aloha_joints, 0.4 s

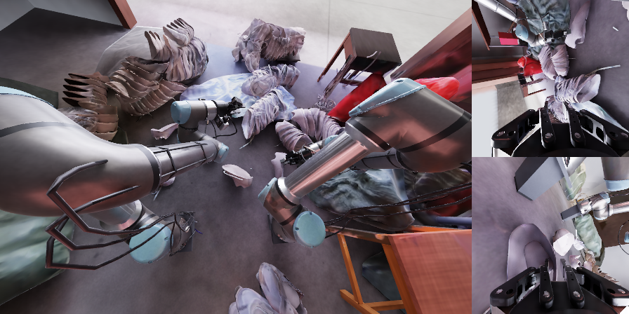R joints 37 -51 117 -98 -69 -57, 344 -345 121, -19 86 -48, 24 52 82, 29. L joints 55 -69 124 -203 -112 -63, 543 -72 404, 43 -76 -48, -2 53 -85, 37. Camera 84 2 953, 35 -6 -93, -7 -100 3
[0.959, -1.211, 2.162, -3.542, -1.953, -1.103, 0.42, 0.645, -0.884, 2.040, -1.707, -1.198, -0.996, 0.34]

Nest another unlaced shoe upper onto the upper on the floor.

[0.959, -1.211, 2.162, -3.542, -1.953, -1.103, 0.41, 0.646, -0.883, 2.042, -1.708, -1.195, -0.995, 0.00]
